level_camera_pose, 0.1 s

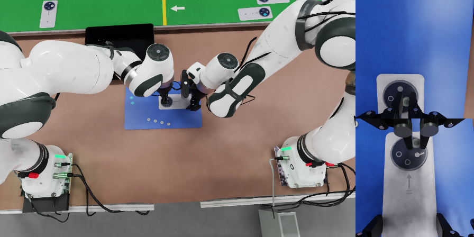R 50 1020 416, -34 94 -1, -5 0 100, 73. L -57 992 423, 0 100 0, -4 0 100, 12. Camera 1029, 0 95 31, 100 0 0
R513755354466594499495500600073 L486748356500600500496500600012

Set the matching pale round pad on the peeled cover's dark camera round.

R513755354466594498495500600060 L486749357499600500496500600001
